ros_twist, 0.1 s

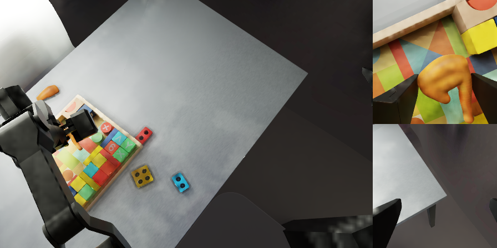R 356 -253 285, 76 -2 -65, -1 -100 2, 86. L 521 410 52, 29 5 -96, 16 -99 0, 48. Camera 222 191 733, 32 -12 -94, -34 -94 0

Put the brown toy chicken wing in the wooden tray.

right_twist: {linear: {x: 0.000, y: 0.000, z: 0.000}, angular: {x: 0.00, y: 0.00, z: 0.00}}
right_gripper: {position: 0.086}
left_twist: {linear: {x: -0.004, y: -0.004, z: -0.004}, angular: {x: -0.01, y: 0.03, z: -0.05}}
left_gripper: {position: 0.037}
